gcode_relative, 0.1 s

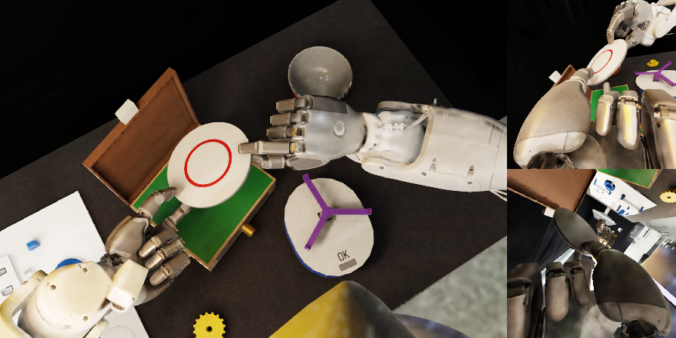R 431 -77 270, 39 86 -33, -35 -19 -92, 5, tips -38 -86 190, -35 -101 193, -22 -78 99, -2 -81 93, 16 -87 81. L 427 33 246, 36 -92 13, -30 -25 -92, 34, tips -45 74 191, -44 122 197, -20 79 100, 0 81 94, 18 85 83. Camera 222 31 955, 26 -15 -95, -50 -86 0

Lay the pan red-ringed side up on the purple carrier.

T1 G91 G1 X0.0 Y0.0 Z0.0 A0.0 B0.0 C0.0 S0.0
T2 G91 G1 X0.5 Y-1.2 Z0.2 A0.0 B0.0 C0.0 S35.1
